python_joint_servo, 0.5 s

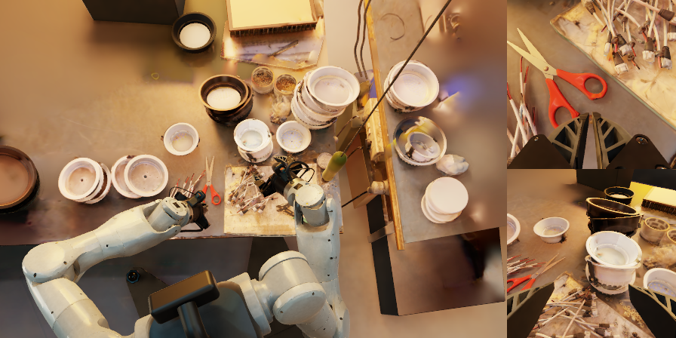R joints -118 -78 124 -134 -3 50 49, 351 -303 166, 77 22 -60, 27 -96 0, 80. L joints 16 -66 22 -100 -82 36 16, 348 -77 28, 17 -43 -88, -93 -36 -1, 4. Camera 5 -115 1377, 28 -12 -95, -39 -92 0
right.servo_j([-2.052, -1.367, 2.162, -2.336, -0.057, 0.868, 0.851])
right.gripper.move(0.080)
left.servo_j([0.274, -1.144, 0.392, -1.737, -1.439, 0.625, 0.284])
left.gripper.move(0.004)

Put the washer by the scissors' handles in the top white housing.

left.servo_j([0.296, -1.296, 0.243, -1.362, -1.455, 0.674, 0.243])
left.gripper.move(0.001)
